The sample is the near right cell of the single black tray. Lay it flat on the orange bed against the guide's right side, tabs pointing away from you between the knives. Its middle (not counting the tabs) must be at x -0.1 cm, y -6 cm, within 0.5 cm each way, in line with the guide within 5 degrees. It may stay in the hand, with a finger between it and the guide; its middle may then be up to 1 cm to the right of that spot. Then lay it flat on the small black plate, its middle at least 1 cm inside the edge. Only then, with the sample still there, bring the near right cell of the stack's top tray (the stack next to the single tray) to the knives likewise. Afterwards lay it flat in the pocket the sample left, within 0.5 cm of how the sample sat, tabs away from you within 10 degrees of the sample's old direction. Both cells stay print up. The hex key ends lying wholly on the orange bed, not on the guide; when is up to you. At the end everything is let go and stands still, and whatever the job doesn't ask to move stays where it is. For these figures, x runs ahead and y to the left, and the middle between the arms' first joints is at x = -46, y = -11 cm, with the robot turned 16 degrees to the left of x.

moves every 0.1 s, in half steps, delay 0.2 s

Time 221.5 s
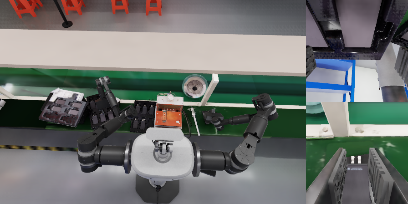C561 R632843418505561579600500494021e679728358 L404820399518585451594500533080e443783371

L502520497e502508494
L501506498
hold
hold
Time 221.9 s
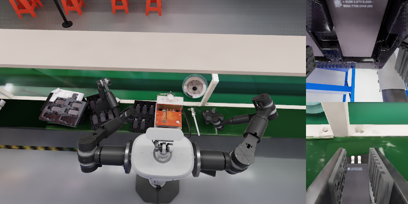C561 R632843418505561579600500494021e679728358 L405825399517585450594500533080e444784370

hold
L500500500500500500470
L500500500500500500470
L500502500500500500485
L500504500
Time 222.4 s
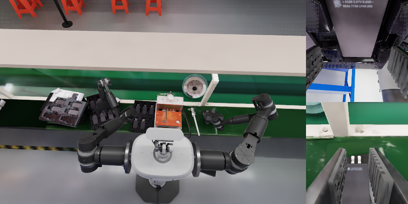C561 R632843418505561579600500494021e679728358 L405825398517585450594500533054e444784370

L500504500e490516493
L500504500e487518493
L497506498
L498506499
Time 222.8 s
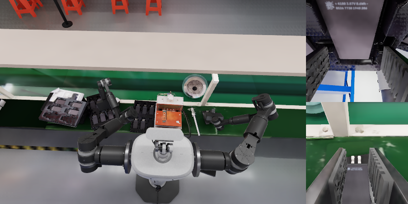C561 R632843418505561579600500494021e679728358 L405826399518585450594500533052e443786370

L500504500
L500504500
L500504500
L500504500e487516493
L500506500e486518492
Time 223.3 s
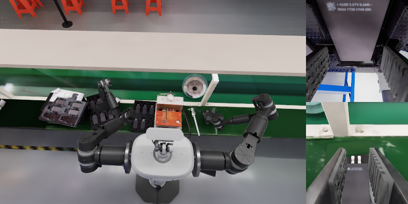C561 R632843418505561579600500494021e679728358 L405827398518585450594500533051e442787369

L496506499
L498504499
L500504500
L500506500
